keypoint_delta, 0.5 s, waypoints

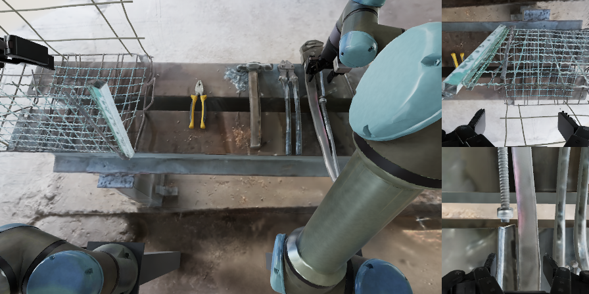R 333 702 539, -3 100 0, -100 -3 3, 62. L -351 350 308, 2 89 45, -100 0 4, 88. Camera 763, -1 93 38, 100 1 0

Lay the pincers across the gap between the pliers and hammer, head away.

R638475363509497496501501506 L500500500495500500504500500
